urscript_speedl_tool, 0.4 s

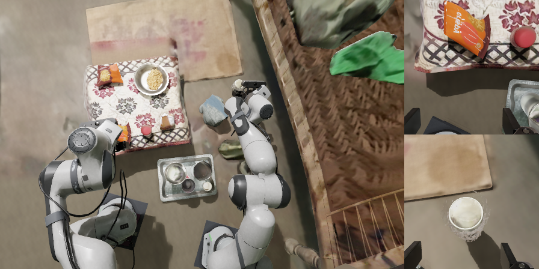R 419 1238 428, -2 83 55, 100 1 3, 88. L -220 985 64, 0 100 0, 98 0 21, 88. Camera 1386, 15 98 14, 99 -15 0

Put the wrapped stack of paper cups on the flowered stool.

speedl(in_tool([-0.002, -0.004, 0.112, 0.00, 0.01, 0.00]), a=5) # right
rq_move(0) # right
speedl(in_tool([0.000, 0.000, 0.000, 0.00, 0.00, 0.00]), a=5) # left
rq_move(0) # left
